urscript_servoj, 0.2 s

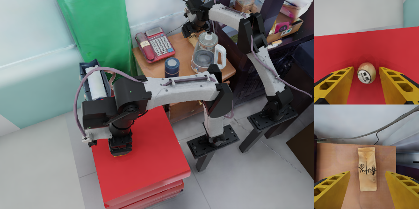R joints 13 146 131 -49 10 7, 589 -46 61, 47 -6 -88, 3 -100 9, 74. L joints 83 100 113 -85 1 0, 49 514 270, 5 30 -95, 99 -12 2, 53. Camera -241 468 916, 48 -16 -86, -38 -92 -4
servoj([0.2199, 2.5484, 2.2913, -0.8553, 0.1720, 0.1275]) # right
rq_move(54) # right
servoj([1.4485, 1.7476, 1.9660, -1.4839, 0.0227, -0.0032]) # left
rq_move(111) # left

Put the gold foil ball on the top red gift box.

servoj([0.2150, 2.5920, 2.2507, -0.7760, 0.1796, 0.1051]) # right
rq_move(71) # right
servoj([1.4478, 1.7530, 1.9869, -1.4948, 0.0081, -0.0173]) # left
rq_move(11) # left
